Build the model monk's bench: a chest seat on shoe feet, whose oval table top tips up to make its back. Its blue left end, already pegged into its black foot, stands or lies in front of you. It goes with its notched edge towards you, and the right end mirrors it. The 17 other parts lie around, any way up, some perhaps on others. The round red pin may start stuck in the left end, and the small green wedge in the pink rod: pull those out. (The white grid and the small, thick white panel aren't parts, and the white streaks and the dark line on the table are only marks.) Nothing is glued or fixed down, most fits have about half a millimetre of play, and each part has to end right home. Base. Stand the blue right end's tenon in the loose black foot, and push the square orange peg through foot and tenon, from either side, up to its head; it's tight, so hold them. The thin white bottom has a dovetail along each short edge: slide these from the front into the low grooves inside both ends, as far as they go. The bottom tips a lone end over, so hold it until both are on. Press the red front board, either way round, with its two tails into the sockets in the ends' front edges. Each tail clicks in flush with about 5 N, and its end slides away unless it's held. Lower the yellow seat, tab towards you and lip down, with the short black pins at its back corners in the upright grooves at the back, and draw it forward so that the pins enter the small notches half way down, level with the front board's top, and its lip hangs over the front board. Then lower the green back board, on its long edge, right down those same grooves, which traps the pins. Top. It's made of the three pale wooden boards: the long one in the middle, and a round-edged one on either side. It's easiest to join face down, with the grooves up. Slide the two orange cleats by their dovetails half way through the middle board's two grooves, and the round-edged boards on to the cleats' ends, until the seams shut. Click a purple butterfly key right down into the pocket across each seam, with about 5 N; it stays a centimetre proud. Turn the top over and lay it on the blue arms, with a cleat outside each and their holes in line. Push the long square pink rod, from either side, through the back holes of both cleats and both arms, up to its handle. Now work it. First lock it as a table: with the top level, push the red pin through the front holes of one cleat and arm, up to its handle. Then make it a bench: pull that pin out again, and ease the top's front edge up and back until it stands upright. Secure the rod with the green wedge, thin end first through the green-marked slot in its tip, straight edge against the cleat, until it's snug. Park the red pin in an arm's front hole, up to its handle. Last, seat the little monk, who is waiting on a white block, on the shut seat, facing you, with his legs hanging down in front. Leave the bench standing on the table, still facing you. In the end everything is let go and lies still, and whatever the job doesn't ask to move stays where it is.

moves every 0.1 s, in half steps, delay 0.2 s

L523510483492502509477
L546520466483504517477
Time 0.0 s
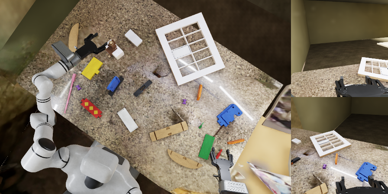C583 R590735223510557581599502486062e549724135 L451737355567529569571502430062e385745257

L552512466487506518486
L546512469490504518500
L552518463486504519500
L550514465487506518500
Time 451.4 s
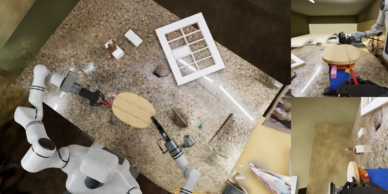C583 R512753261443500582500600500011e542739143 L455761277587528459457500410013e373735261

R496500499 L503494503
R496500496 L502494504
R496500496 L502494504
R496500499 L501496501
R496500499 L501496501
R494500497 L501496501
R496500496
R497500497
R496500499
R494500497
R494500497
R497500497
R497500497
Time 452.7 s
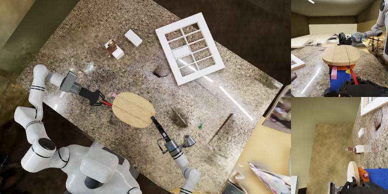C583 R512753261443500582500600500011e542739143 L455760278587527459458501409013e373735261

R494500497
R494500497
R496500499
R497500497
R496500496
R494500497
R496500499
R496500499
R497500500486498506490
R499498504472498513490
R500496506470498513490
R500496506470498513490
R500496506470498513490
R500496506470498513490
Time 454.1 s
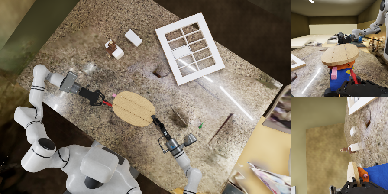C583 R513753262443510581489597480011e549732144 L455760278587527459458501409013e373735261

R500498506470498513490
R500498506470496513490
R500498506468496515490
R500500506468498515490
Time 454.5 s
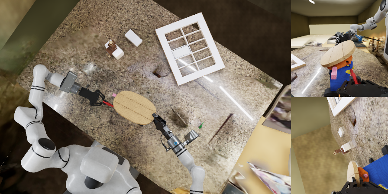C583 R514753264441522578478588458011e558722147 L455760278587527459458501409013e373735261

R500500506470498513490
R499500507470496513490
R499500507468496515490
R500500506468498515490
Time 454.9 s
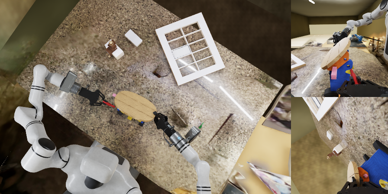C583 R514754265438533571468573439011e565711155 L455760278587527459458501409013e373735261

R499502504470498513490
R499502504471496514490
R500502506470496516490
R499502504468498515490
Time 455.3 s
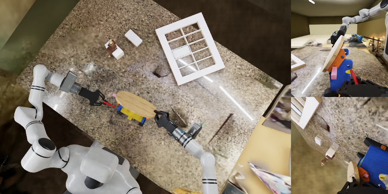C583 R515755267433541562461552424011e569703165 L455760278587527459458501409013e373735261

R497504506468498515490
R497504506470496516490e497502554
R496504504470496516490e493508556
R495506503470498516490
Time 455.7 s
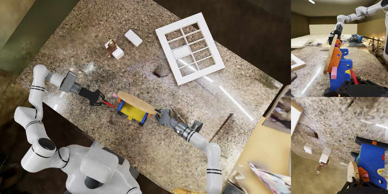C583 R516756268428546552456527414011e570700175 L455760278587527459458501409013e373735261

R493504502478498513490
R494502500485496508490
R496500499489498506490
R493500499493498505490
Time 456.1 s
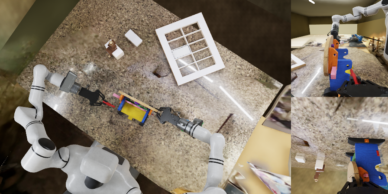C583 R516757269424548543455507411011e568701185 L455760278587527459458501409013e373735261

R494500497
R494500497
R496498496
R496498496
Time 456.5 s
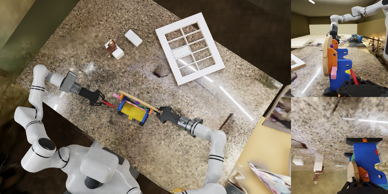C583 R516757269422549540455502411011e568701187 L455760278587527459458501409013e373735261

R496498496
R496498496
R496498496
R496500496
R496500496
R497500497
R497500497
R497500497
R497500497
R497500497
R497500497
R497500497
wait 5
R499500499501500501514
R499500499500500500508
R501502501500500500506
R506504503
